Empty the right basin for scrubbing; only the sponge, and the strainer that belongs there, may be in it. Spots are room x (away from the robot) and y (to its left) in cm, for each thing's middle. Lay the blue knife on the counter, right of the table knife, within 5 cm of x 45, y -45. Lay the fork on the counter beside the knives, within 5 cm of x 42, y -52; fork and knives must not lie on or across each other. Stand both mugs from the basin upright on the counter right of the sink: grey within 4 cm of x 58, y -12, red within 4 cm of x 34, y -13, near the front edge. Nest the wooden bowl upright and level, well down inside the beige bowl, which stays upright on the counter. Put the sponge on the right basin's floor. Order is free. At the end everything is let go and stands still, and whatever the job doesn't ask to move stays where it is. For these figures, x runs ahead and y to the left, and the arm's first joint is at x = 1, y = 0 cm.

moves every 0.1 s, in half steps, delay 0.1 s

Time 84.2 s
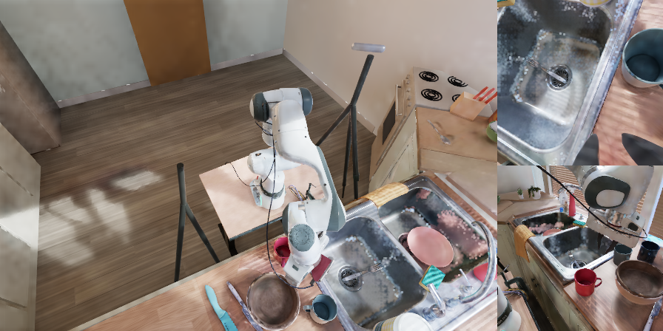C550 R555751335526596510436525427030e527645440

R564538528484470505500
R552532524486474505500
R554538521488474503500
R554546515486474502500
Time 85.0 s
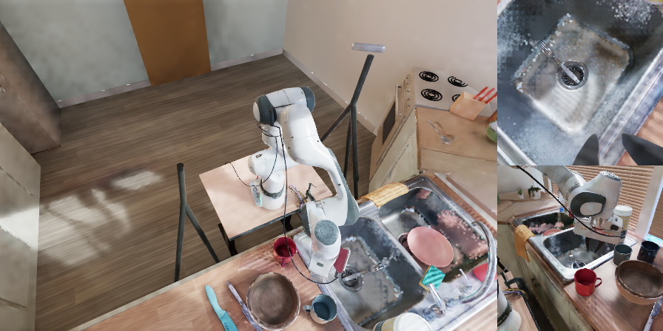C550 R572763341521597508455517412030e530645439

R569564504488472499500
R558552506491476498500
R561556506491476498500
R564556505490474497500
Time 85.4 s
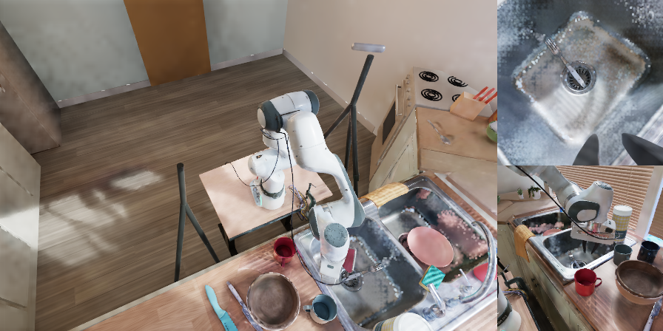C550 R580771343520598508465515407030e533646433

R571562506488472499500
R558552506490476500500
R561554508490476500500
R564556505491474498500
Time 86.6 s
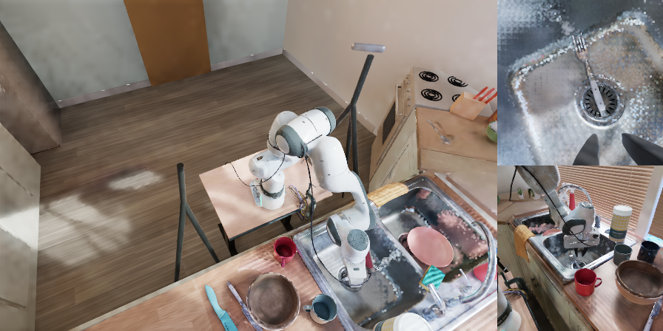C550 R605796349518598507498508400030e546653414

R572558497488470499500
R564550495489474502500
R558546496489474502500
R550540493489476502500
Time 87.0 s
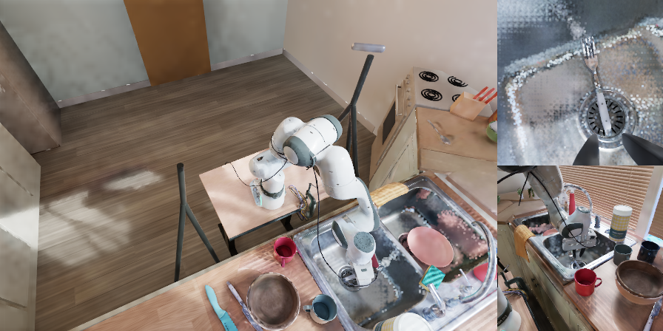C550 R613804350518598507509506401030e552658408

R546534492490478500500
R542528491490480500500
R536524492492482501500
R533518492492484501500
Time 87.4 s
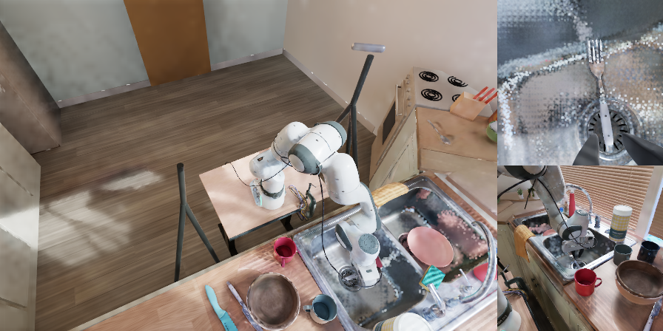C550 R618809351518598507516504401030e556662405

R530514493492486501500
R528512493490486500500
R526512492490486500500
R525514494490486500500
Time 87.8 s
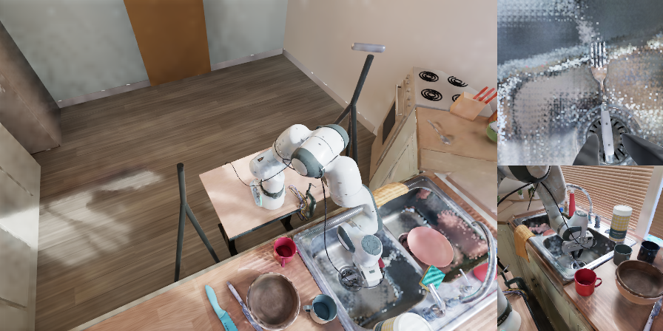C550 R621812351517598507519504402030e558664403

R522512494492486501500
R519508494492488501500
R516504492492490501500
R513500492493492500500
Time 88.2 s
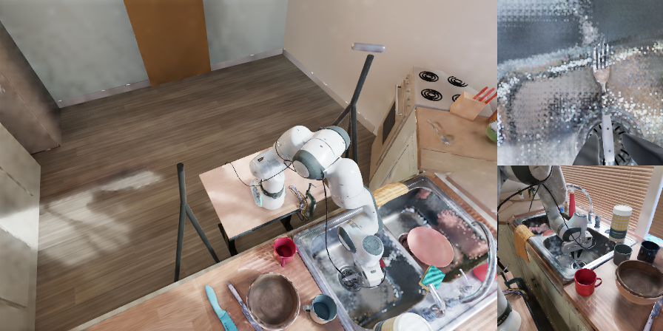C550 R623813351517598507521503402030e559665402

R512498491493492500500
R510498490493492500500
R509500494493494500500
R507500498494496501500
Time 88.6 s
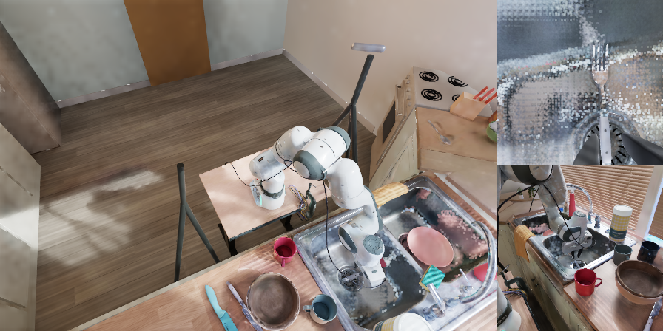C550 R624813351517598506524502403030e559665402

hold
hold
R497500498
R495500496
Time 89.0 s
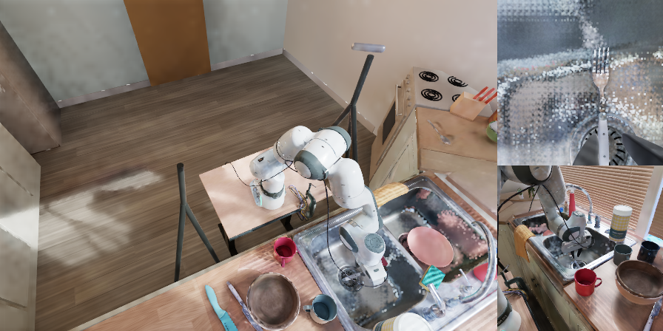C550 R625813351517598504526500403030e560665402

R497500498
hold
hold
hold
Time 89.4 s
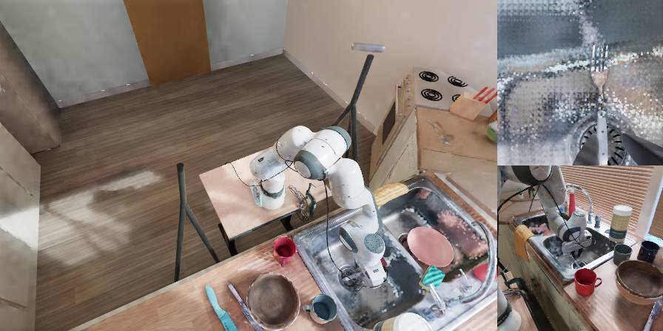C550 R624813350517599504526500403030e560665402

hold
R507512500503498500500
R512528501
R516542502
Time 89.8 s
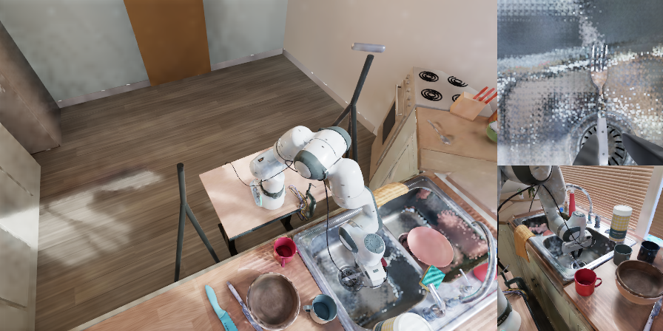C550 R624814350516599504525500403030e560666402

R516550502
R516550502
R514538501
R513530500
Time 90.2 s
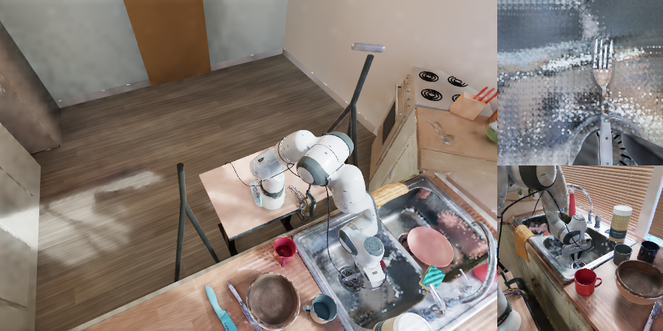C550 R625820351516599505526501403030e563670399

R511522498
R511518498
R510518500
R509518502
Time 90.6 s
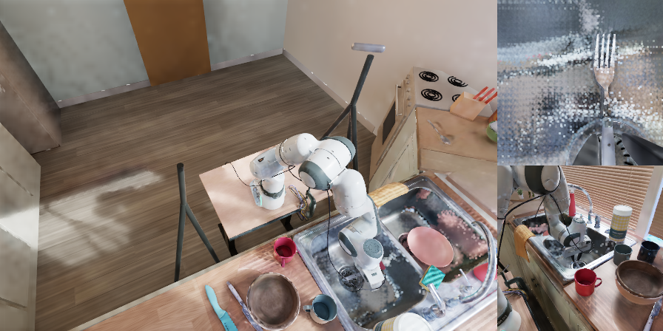C550 R626824351516599505526501403030e564672397

R509520502
R507516500
R507512500
R506506499
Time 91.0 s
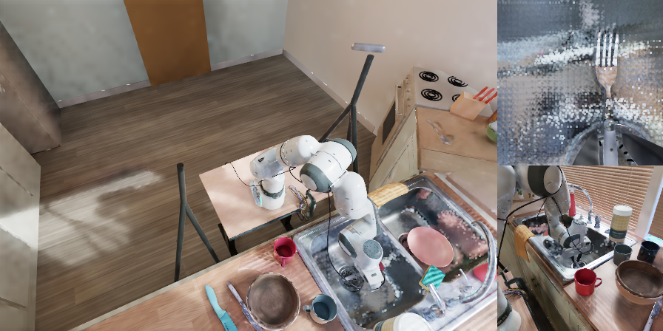C550 R627826351516599505526501403030e565674396

R506502499
R506500499
R504500501
hold
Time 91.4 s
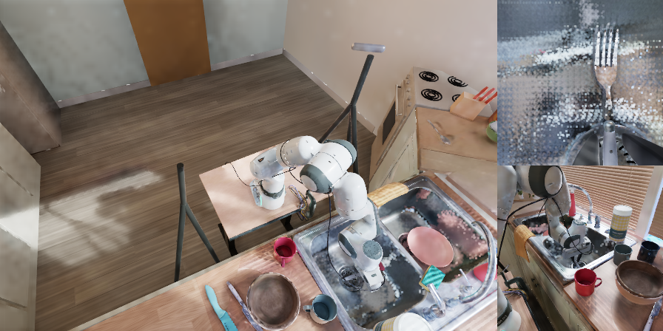C550 R627827351516599505526501403030e566675395

hold
hold
hold
hold
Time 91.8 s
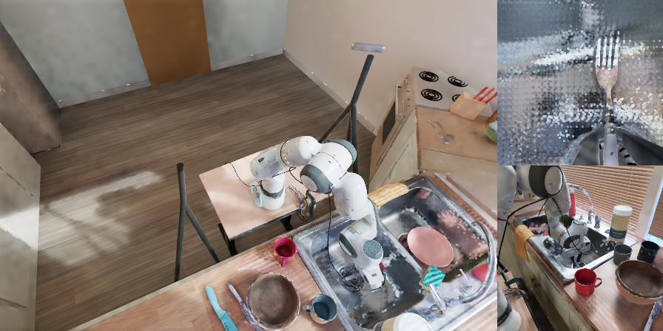C550 R627827351516599505526501403030e566675395

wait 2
R498500499500498500494
R498500499500498500494
R498500499500498500488
R498500499500498500488
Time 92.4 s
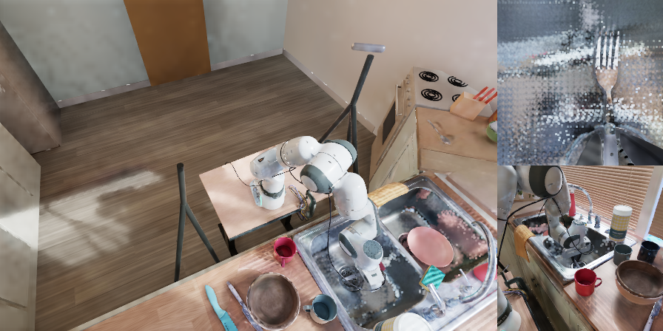C550 R627827351516599505526501403023e566675395

R498500499500498500489
R498500499500500500492
R498500499500500500492
R498500499500500500495
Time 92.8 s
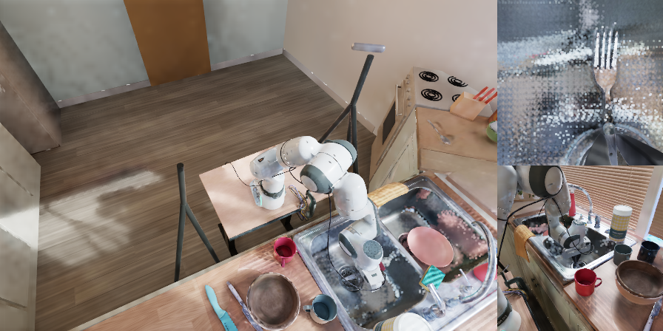C550 R627827351516599505526501404015e566675395

R498500499500500500504
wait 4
R491454498
R484410495
R468370489500504500500
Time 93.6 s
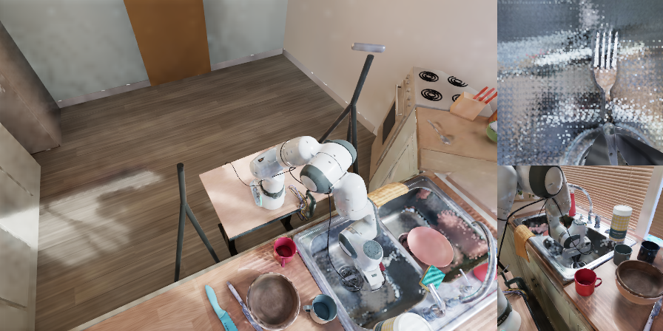C550 R627826350517598505526500403015e565674396

R452338491503506502500
R452368504502506504500
R440370507504510505500
R432374507505516506500
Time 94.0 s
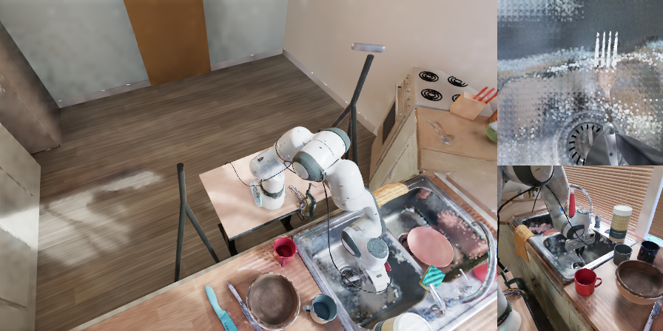C550 R624808344518598504524499403015e558665402

R424370501507522508500
R417358490507528508500
R414352488505530506500
R416350489505530506500
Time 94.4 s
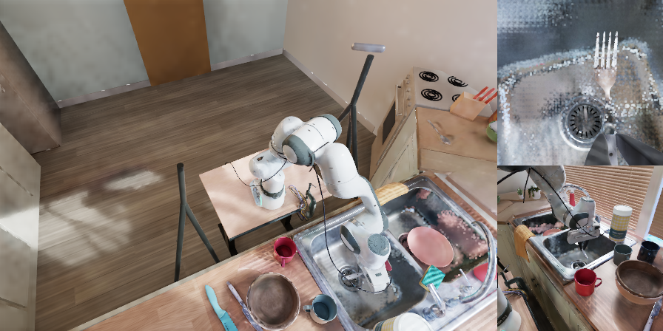C550 R615791340516599504516501401015e549656411

R417352490505530506500
R419354492505530506500
R418358489505530506500
R418362483505530506500
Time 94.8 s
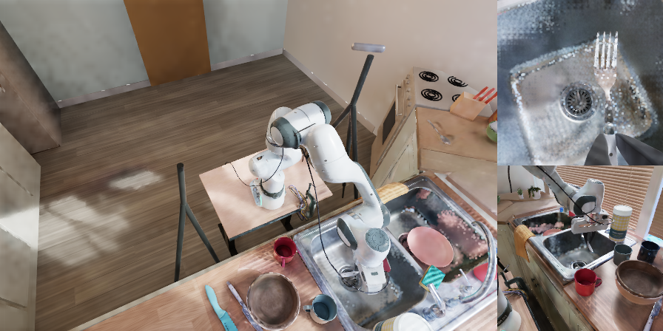C550 R603771335514599503503503400015e541649422

R407376478505530506500
R396388475504532505500
R397418478504530505500
R402442484505526504500
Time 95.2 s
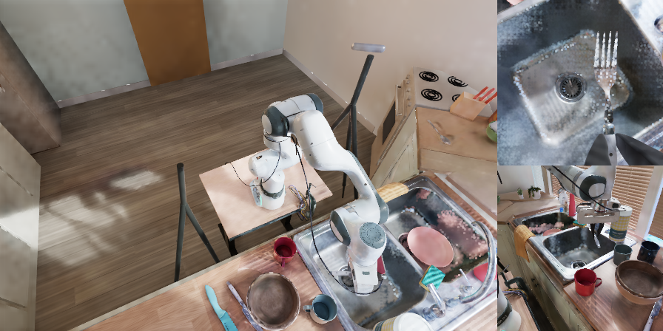C550 R589754329512599502490503401015e535647429

R410458490505524504500
R441472498505518504500
R441478498505516504500
R437482498506516502500
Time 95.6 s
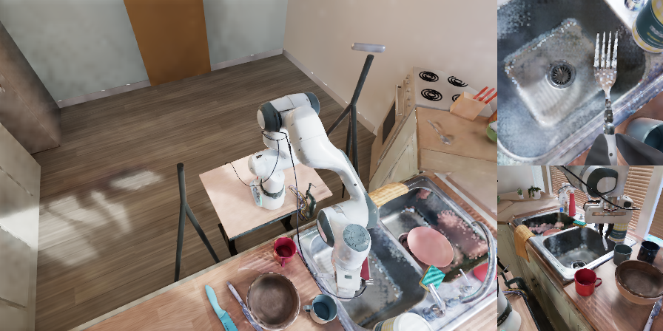C550 R574749325510599501481503402015e532646432

R424482495506518502500
R438482499504516501500
R437480498504516501500
R434480498503516502500
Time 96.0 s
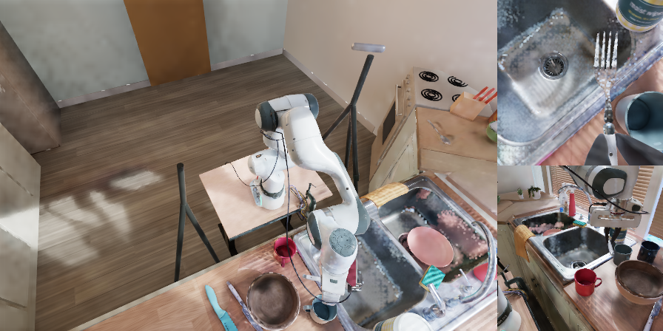C550 R563750322509600502473504404015e531646431

R424480495503516502500
R441482498503512500500
R438482499503514500500
R435482496504512501500
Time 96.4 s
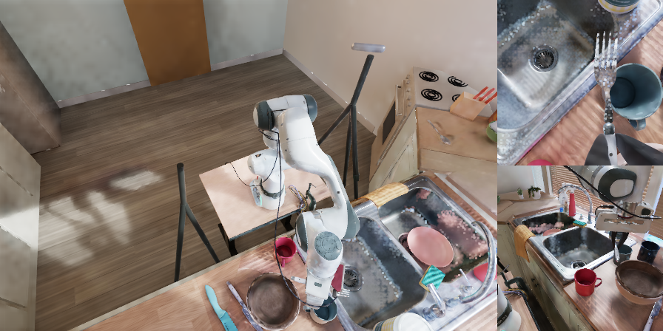C550 R552749319508600501466504406015e529646431

R423482492504514501500
R442482494504510501500
R439486492503510500500
R436488489504510501500
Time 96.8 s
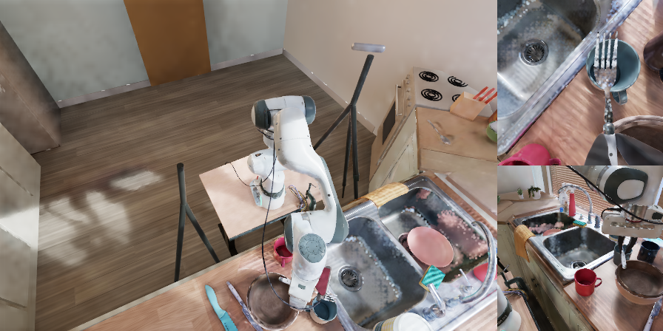C550 R541748317507600501460503409015e528646431

R426490485504512501500
R442492487506510499500
R439494484506510499500
R436494482506510499500
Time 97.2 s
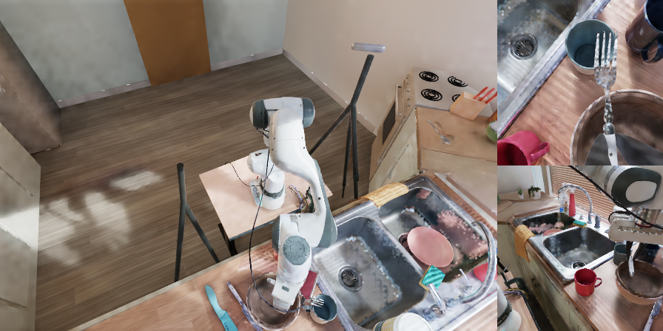C550 R529748315506600500454503411015e526646430

R426494479504512501500
R445492484504510501500
R440492483504510501500
R438492483504510501500
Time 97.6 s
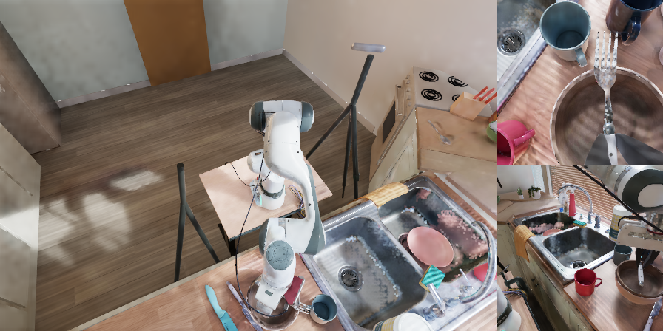C550 R517748312505600500448503415015e525647426

R426490479504512501500
R442492484504508498500
R439492482504510498500
R437494480504512498500
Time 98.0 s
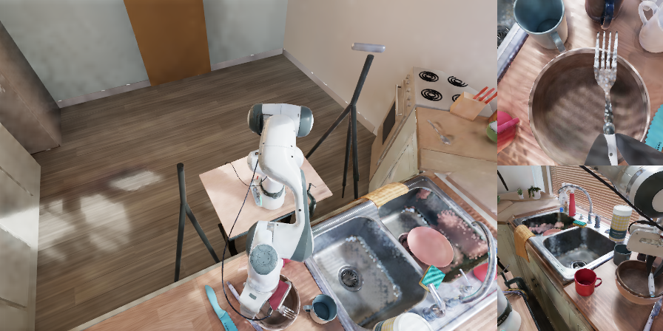C550 R507748310503600500443502418015e524648423

R430496477504514498500
R449496482504510498500
R446500482504510498500
R443506482502512497500
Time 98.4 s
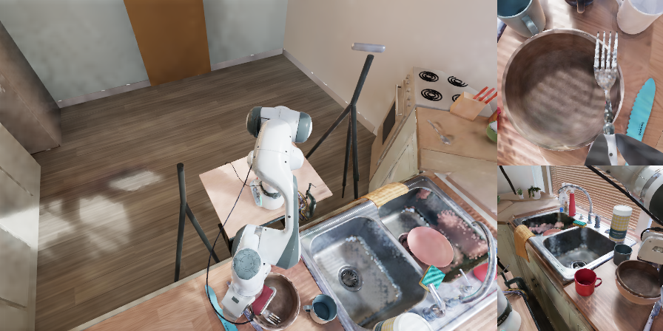C550 R495749307502600500438501422015e523649419

R433508482504514495500
R449506484502510494500
R449512484502512494500
R450516483500512493500
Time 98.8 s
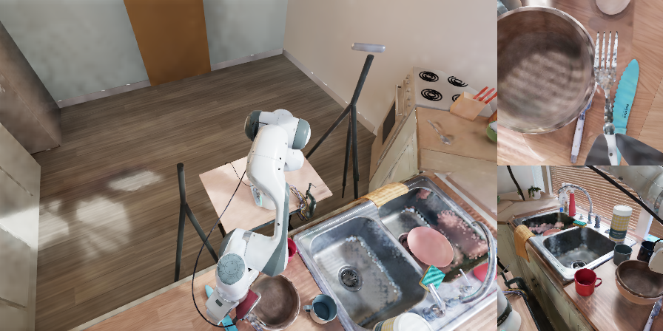C550 R483751306499600501433500426015e521651414

R443522482500514493500
R459516482499512492500
R454524481498512493500
R453528480496514495500
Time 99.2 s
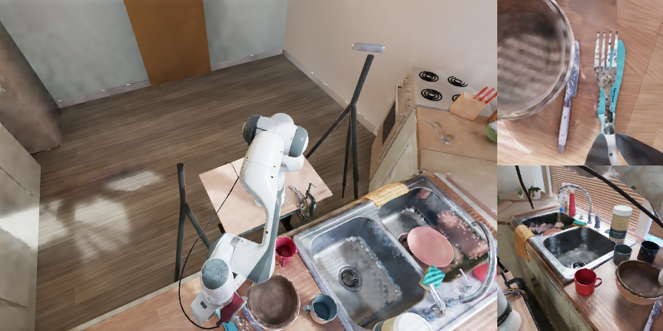C550 R473755306499600503429501430015e519654410

R444536481495514494500
R460528480495512494500
R454532481495512494500
R453534480494514495500
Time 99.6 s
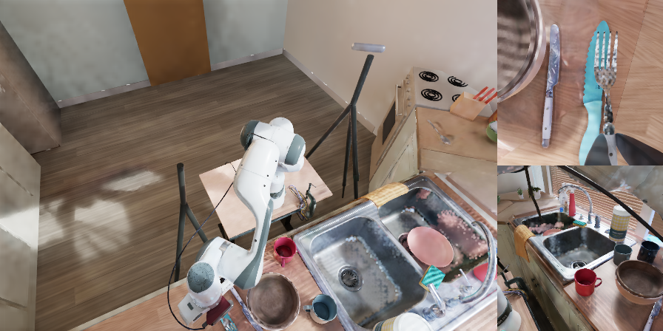C550 R463761306499600503424501435015e517657405

R444540478494514495500
R458530479495512496500
R463536480495510496500
R470538477494508495500
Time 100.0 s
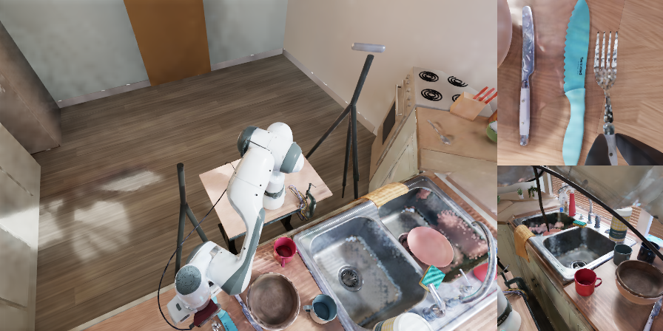C550 R454767307498600503420500439015e514660401

R475538476494508495500
R478534479494508495500
R483528480494508495500
R491516478494506495500
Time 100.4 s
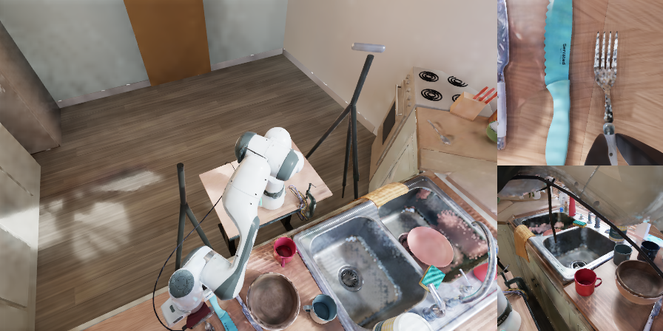C550 R448774307498600503418500442015e512664397

R501512478494504495500
R510508477494502495500
R512508477494500495500
R514508478494500495500
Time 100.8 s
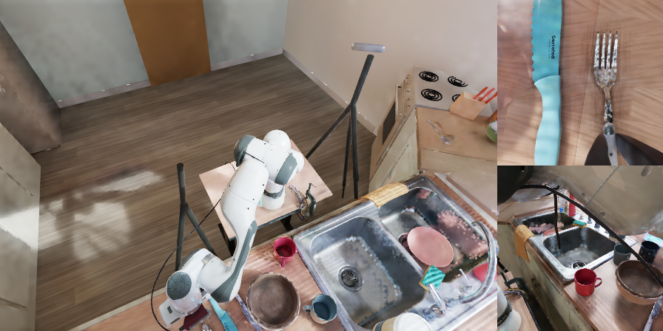C550 R446778307498600503417500444015e511666395

R514510478494500495500
R516512479494502495500
R516508479494502495500
R517504480494502495500
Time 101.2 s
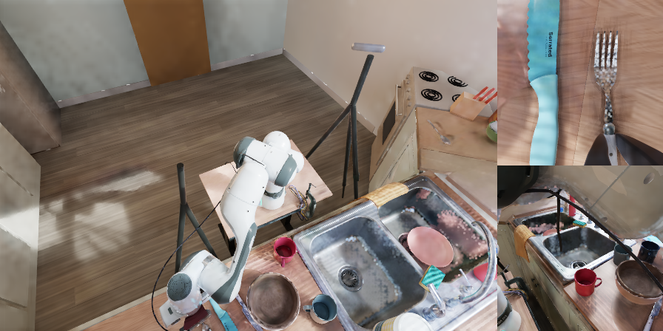C550 R445780306497600503418500443015e511667394

R517502480495502494500
R518502483495502494500
R518502483495502494500
R518502483495502494500
R515502484495500496500
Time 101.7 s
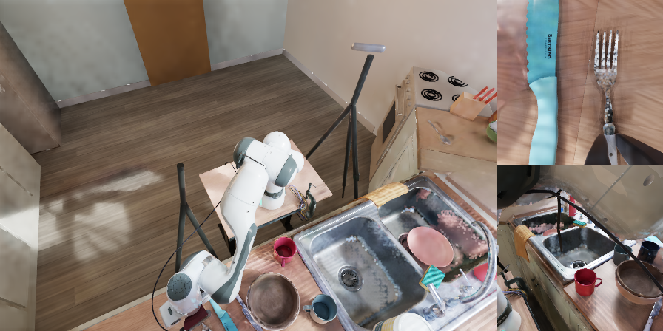C550 R446780306498600502417500444015e511667394

R511502488
R509502492
R506502495
R504502498
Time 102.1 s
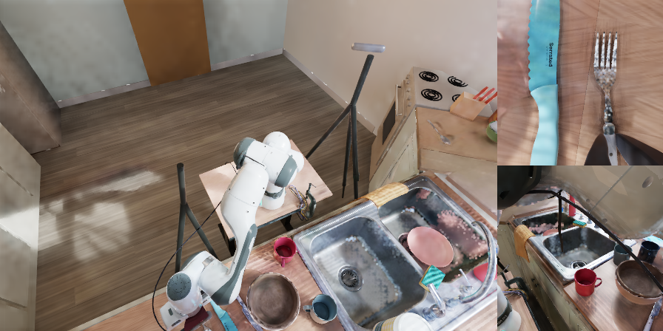C550 R447780304500600500417500444015e511667393

hold
hold
hold
hold
R498502503500500500521
